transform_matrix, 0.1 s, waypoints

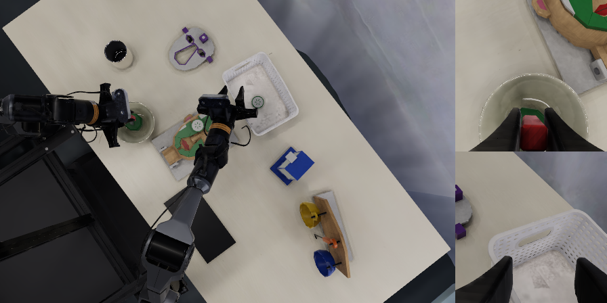R 490 28 147, 69 52 -50, 70 -65 29, 40. L 221 141 158, 42 -20 -89, -46 -89 -2, 13. Camera 348 -131 1175, 3 3 -100, 80 -60 0
right matrix: 0.169 0.700 0.694 0.490 0.550 -0.652 0.522 0.028 0.818 0.294 -0.495 0.147; gripper: 0.040
left matrix: 0.780 -0.464 0.419 0.221 -0.420 -0.885 -0.199 0.141 0.463 -0.020 -0.886 0.158; gripper: 0.013

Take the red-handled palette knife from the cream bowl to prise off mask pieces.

right matrix: 0.024 0.807 0.590 0.439 0.536 -0.508 0.674 0.054 0.844 0.300 -0.445 0.147
left matrix: 0.621 -0.706 0.340 0.218 -0.621 -0.708 -0.337 0.132 0.479 -0.001 -0.878 0.162; gripper: 0.000
